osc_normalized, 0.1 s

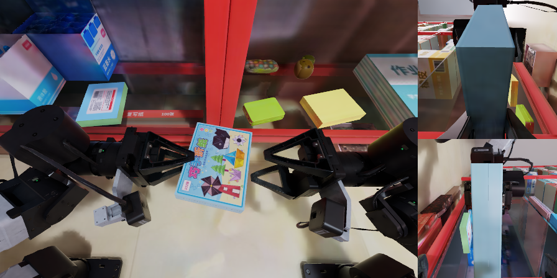R 175 -83 101, -1 100 0, 2 0 100, 89. L 186 47 104, 0 -100 -1, -1 1 -100, 25. Camera 62 7 375, 52 1 -85, 2 -100 0

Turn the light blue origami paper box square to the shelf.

[0.009, 0.074, 0.023, 0.001, -0.002, 0.010, -0.81, 0.000, 0.000, 0.000, 0.000, 0.000, 0.000, 0.75]
